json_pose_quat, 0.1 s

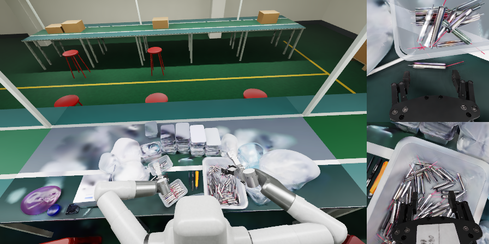R 420 -233 190, 62 23 -75, 35 -94 0, 50. L 436 232 37, 56 24 -79, 39 -92 0, 69. Camera -68 36 1161, 69 1 -72, -2 -100 -3
{"right": {"position": [0.420, -0.233, 0.190], "rotation": [0.065, -0.920, -0.166, -0.348], "gripper": 0.050}, "left": {"position": [0.436, 0.232, 0.037], "rotation": [0.066, -0.927, -0.188, -0.317], "gripper": 0.069}}

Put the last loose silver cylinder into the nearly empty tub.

{"right": {"rotation": [0.064, -0.920, -0.166, -0.349]}, "left": {"position": [0.448, 0.238, 0.018], "rotation": [0.067, -0.926, -0.197, -0.316], "gripper": 0.070}}
